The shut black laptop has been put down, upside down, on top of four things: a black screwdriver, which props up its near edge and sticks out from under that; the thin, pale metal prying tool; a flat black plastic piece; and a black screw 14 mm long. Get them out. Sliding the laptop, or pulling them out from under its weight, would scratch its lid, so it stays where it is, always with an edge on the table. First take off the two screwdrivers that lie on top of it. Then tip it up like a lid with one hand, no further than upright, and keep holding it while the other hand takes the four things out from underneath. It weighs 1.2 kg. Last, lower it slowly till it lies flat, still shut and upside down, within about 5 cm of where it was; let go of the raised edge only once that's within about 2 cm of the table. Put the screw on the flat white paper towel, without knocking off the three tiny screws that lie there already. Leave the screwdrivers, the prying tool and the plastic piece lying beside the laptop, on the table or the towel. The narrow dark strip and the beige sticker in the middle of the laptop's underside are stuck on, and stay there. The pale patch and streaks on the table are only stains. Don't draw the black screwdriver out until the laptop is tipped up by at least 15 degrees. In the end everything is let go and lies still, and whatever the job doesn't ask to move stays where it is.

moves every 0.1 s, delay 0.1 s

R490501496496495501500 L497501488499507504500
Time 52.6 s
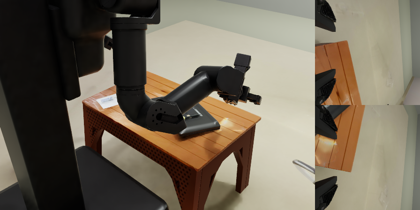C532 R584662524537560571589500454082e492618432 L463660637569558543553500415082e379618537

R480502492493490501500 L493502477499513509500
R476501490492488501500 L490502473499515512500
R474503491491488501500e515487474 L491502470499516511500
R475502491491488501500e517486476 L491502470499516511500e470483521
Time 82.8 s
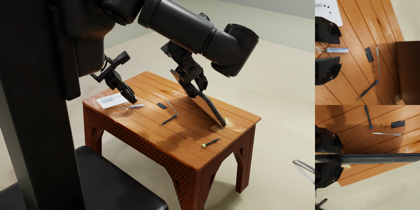C532 R543657529532587537581454537018e550578444 L474687566560578516525501403030e361599568

R519489511499501504500
R515492509500500504500e509477504
R511495506499500505504e508477504
R511495506498500503500
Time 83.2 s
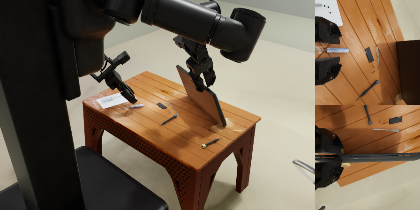C532 R549654532525590535585462538017e554570445 L474687566560578516525501403030e361599568

R510496505499500502500
R508497504
R507497504500500502500
R507497504499500503500e503489505
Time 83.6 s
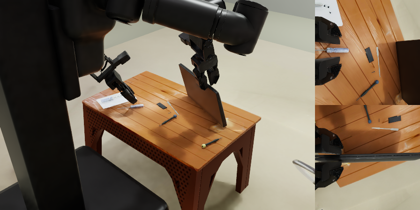C532 R552653534521592533586466539017e555565446 L474687566560578516525501403030e361599568

R508497504498500503500e504488505
R507498503
R504499502
R502499502
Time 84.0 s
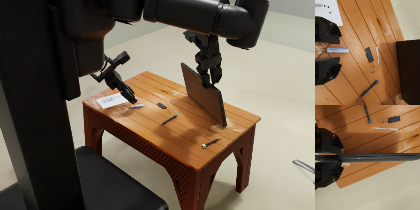C532 R554652534518593532587470539016e556563447 L474687566560578516525501403030e361599568

hold
hold
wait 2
R502504502500500500514 L511501490499495502536
R504509502500500500512 L522501480498491503536
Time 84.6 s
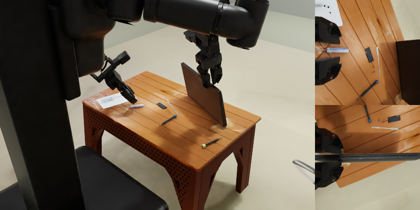C532 R555653535519593532587469539018e556563448 L474688566557580519528503404037e364601566

R503512501500500501509 L533499471496491502528
R502511500 L531500475497490503512
R503509501 L531500476498490503500
R502509501 L531500475497490502500
